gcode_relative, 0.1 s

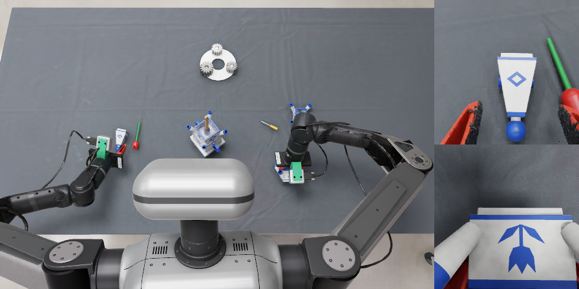R 291 -279 52, -29 0 -96, 0 100 0, 52. L 387 301 46, 78 -19 -60, -23 -97 1, 54. Camera 30 -19 1142, 31 -2 -95, -3 -100 1

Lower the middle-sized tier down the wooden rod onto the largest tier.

T1 G91 G1 X0.6 Y0.3 Z1.7 A0.0 B0.0 C0.0 S11.1
T2 G91 G1 X0.0 Y0.0 Z0.0 A0.0 B0.0 C0.0 S53.2
